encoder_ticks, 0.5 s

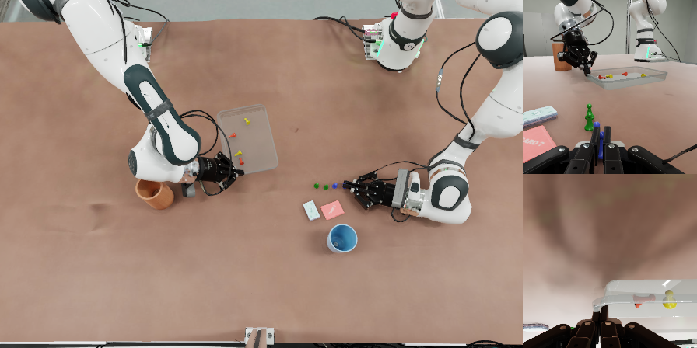R joints 29 41 3 -106 77 135 46, 488 -58 31, -16 73 -67, -98 -21 0, 4. L joints 24 64 -26 -93 -47 102 145, 529 293 24, -31 -94 -14, -95 32 0, 8. Camera 866 32 1037, -35 -2 -94, 0 100 -2
2380,2512,2077,842,2924,3582,2568,4,2317,2776,1751,993,1510,3213,3701,8

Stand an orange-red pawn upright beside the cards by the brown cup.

2381,2510,2077,840,2924,3586,2570,26,2319,2771,1750,987,1512,3211,3702,30
